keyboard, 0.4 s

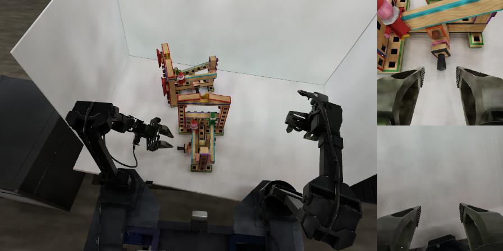R 412 739 394, 5 98 19, 91 3 -41, 55. L -72 896 436, 72 70 -3, -3 0 -100, 41. Camera 996, 1 87 50, 100 -1 0

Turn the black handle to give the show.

R> d3 f2 s5 q1 l1 L> a2 f14 s5 j1 x1
